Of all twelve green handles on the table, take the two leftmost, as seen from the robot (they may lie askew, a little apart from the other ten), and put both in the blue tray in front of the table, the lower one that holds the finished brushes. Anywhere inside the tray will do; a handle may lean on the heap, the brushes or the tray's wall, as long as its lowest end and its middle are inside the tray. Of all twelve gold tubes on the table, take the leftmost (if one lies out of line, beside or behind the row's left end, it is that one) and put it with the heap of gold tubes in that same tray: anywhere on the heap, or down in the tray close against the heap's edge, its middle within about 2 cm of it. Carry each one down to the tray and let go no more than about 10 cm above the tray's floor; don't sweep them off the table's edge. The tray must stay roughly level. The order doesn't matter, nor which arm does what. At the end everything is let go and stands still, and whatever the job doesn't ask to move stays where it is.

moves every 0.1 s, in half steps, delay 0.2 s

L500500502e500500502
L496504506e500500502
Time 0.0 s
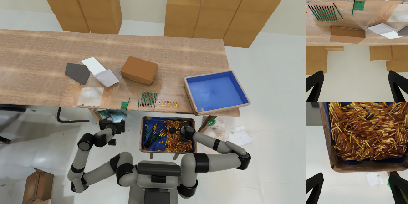C561 R561802348502600504505496600089e611714289 L449728348501560580400498503089e407751266

L495504514498500496500e498500508
L495506522496500492500e497498514
L494504530496500490500e495498520
L492504536496500490500e493496524
L490502541495500488500e493494526
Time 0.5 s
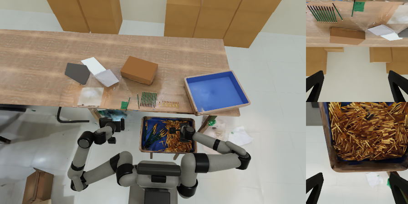C561 R561802348502600504505496600089e611714289 L448730353503563578400501503089e406750269

L492506544493500488500e494492530
L493510550491500488500e494490534
L497512554492500490500e494486536
L497512556492500490500e494486536
L501518556492500490500e494484536
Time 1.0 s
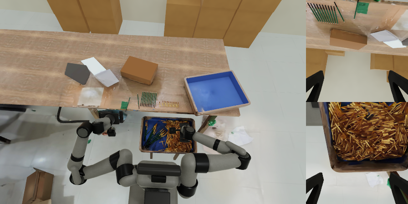C561 R561802348502600504505496600089e611714289 L446734366508568573401510502089e405748277

L503522556492500492500e496484534
L507526554490500495500e496480536
L507530552488500495500e498478536
L508532548488500497500e498478536
L510536544488500499500e500476534
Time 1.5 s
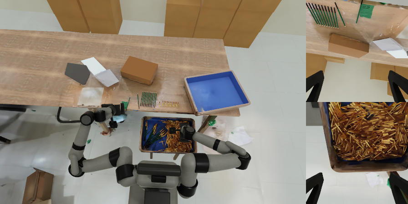C561 R561802348502600504505496600089e611714289 L448742379512575565401514501089e404743287

L514536539488502501500e502474532
L512540535488502503500e502474530
L512540531490502504500e501474526
L511542525490500504500e503474522
L511542517490502504500e503474520
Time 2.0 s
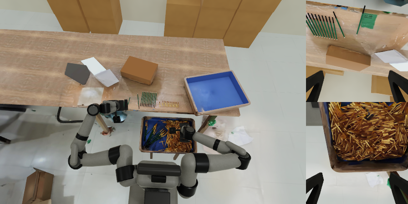C561 R561802348502600504505496600089e611714289 L451755388510583555401511502089e404737294

L509542514490502506500e503476518
L504542510490502508500e505478516
L504538506492502506500e505478514
L504532504492502506500e504480510
L502532500492500506500e504482508
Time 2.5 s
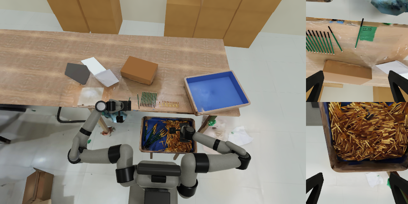C561 R561802348502600504505496600089e611714289 L453766390505588547400504503089e405731298

L500524500496500506500e502486506
L500520500496502504500e502490504
L500518498e502494504
L500510500e500498502
L502506500e500500500
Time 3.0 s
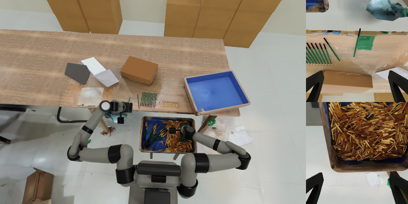C561 R561802348502600504505496600089e611714289 L453772389501590544400499504089e406728299

L502504500
L502506498
L502504500
L502504500
hold
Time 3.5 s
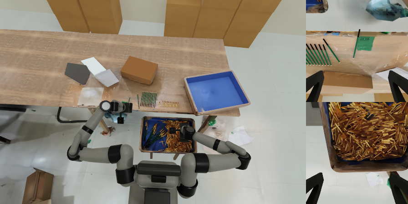C561 R561802348502600504505496600089e611714289 L453772390501590544400499504089e406728299

L502504498
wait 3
R491500514502490498460 L500506506498500500460
R482498531504478496460 L501514512498502500460
R468496544504466496460 L501520520498504502460
R461496552504462494464 L501520524500504502463
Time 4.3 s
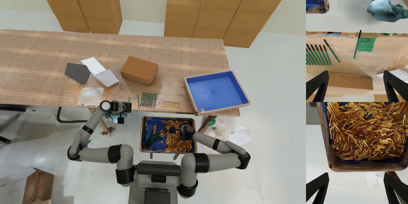C561 R560802351503600505499495600054e610715292 L453774390502590543400501505055e407730301

R461494556506460492480e474494545 L501522526500504502479
R459494554506460494494e472492543 L501522524498504500493
R459488558506460494500 L503522524
R461488560506460492500 L503520526498504500500
R461490558506460492500 L505522524498506500500
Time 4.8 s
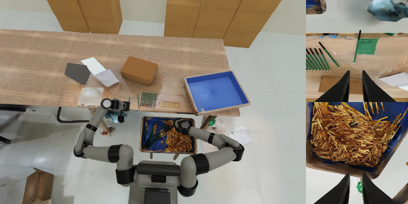C561 R551802364506599511465492593016e605715301 L452780396502591542400499507017e410737306

R461488560508460494500 L507520524498506500500
R461488560506460494500 L507520524
R461488558506460492500 L507520526498504500500
R461490558506460492500 L507522524498506500500
R459490556506460492500 L507522524498506498500e521504523
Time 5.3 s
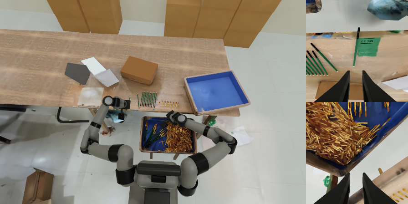C561 R542800378507598519434491575016e599717310 L453786402503592540401499510017e416742312

R461490558506460492500 L507522524498504498500e519498521
R459492558506460494500 L501518526498504500500
R461492558508462494500 L505516526
R459494558508460494500 L509520524498504498500
R453498556506458494500 L505522524498506500500e519490521
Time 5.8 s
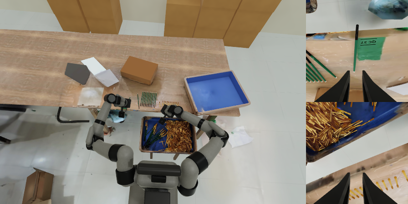C561 R533798394507596526410494544016e590720319 L453793409504593538401499514017e422745318

R455498556506462496500 L505520524e515478519
R466500532504476500500 L503504516
R471502525504480500500 L495500516500500500500
R475506527504478498500 L501508516
R476504531504480498500 L503512512e509478512
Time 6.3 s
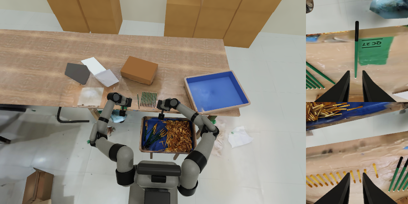C561 R526798405504595532402497519016e580723326 L453797413505593536401499517017e426744322

R473504521502482500500 L506508508500504500500e502472508
R477506517500482500500 L501500510
R483506513500484498500 L487496513
R487506511502488500500 L496502506
R484504507502488500500 L500504506498500498500
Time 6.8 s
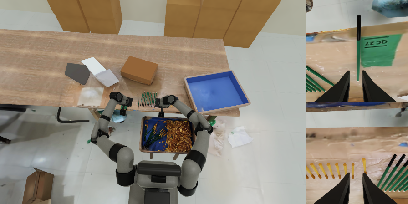C561 R523799410502594534400500506016e575724330 L454800415506593536402499519017e427741324

R490506508500488500500 L502504506e506480508
R488506509500488500500 L502502506e504478508
R488504509502490500500 L502496506
R488504503500494500500 L496494506
R492502498
